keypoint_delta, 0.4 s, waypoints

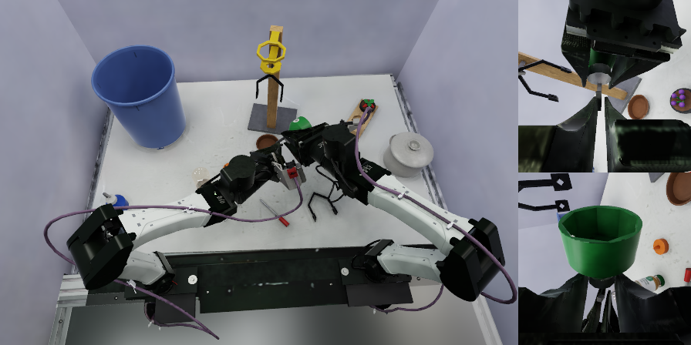R 76 705 479, -45 37 81, 24 93 -29, 31. L 49 701 452, 69 10 72, 37 81 -46, 6. Camera 957, 0 88 47, 100 0 0

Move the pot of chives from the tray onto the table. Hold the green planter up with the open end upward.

R500499500507528491493471509 L500500499507518491493486509
